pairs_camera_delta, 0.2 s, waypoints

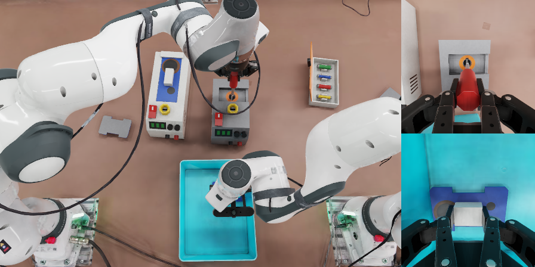R 101 206 1011, 4 31 95, -100 4 3, 40. L 107 -179 906, 9 23 97, 100 1 -9, 27. Camera 1054, -1 -32 -95

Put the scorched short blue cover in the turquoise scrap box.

R: position x=-14 y=-1 z=+2 rotation rx=-0.5 ry=-1.1 rz=+1.3 grip=-39 | L: rotation rx=+0.1 ry=-0.1 rz=+0.0 grip=-27
